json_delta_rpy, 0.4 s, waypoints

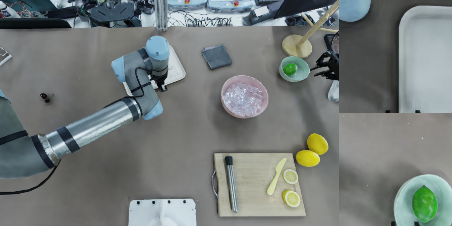R 632 -687 113, 25 17 -95, 79 54 30, 26. L 622 8 30, 10 4 -99, 92 38 10, 36. Camera 198 -31 823, 34 -1 -94, -2 -100 0

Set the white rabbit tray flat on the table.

{"right": {"position": {"x": 0.1, "y": 0.0, "z": 0.0}}, "left": {"position": {"x": 1.6, "y": 0.9, "z": -14.4}, "rotation": {"roll": 0.0, "pitch": 0.0, "yaw": 0.1}, "grip": 0.40}}
